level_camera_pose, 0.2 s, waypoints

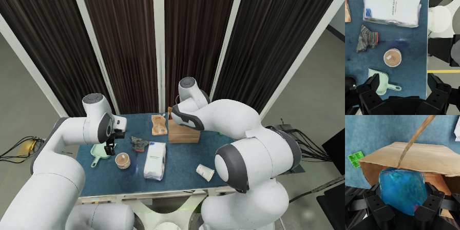R 115 835 679, 13 96 23, -99 15 -8, 77. L -273 787 439, 0 100 -2, 4 -2 -100, 85. Camera 1090, 1 78 63, 100 -2 0
R529709420513596523401515492077 L432697360500600498504498400085

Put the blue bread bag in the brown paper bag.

R528716420516597520402519490077
